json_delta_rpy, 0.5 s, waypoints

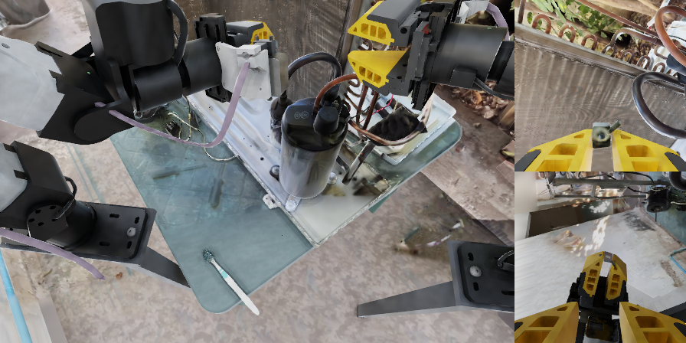R 215 -56 463, 44 86 -26, -28 -14 -95, 26. L 246 59 426, 68 -68 -28, -47 -11 -88, 11. Camera -89 7 722, 44 12 -89, 13 -99 -7

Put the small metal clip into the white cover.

{"right": {"position": {"x": -7.4, "y": 22.6, "z": 10.5}, "rotation": {"roll": 3.6, "pitch": 1.5, "yaw": -7.0}, "grip": 0.29}, "left": {"position": {"x": -21.4, "y": -33.1, "z": 36.6}, "rotation": {"roll": 1.8, "pitch": -7.9, "yaw": -10.2}, "grip": 0.08}}
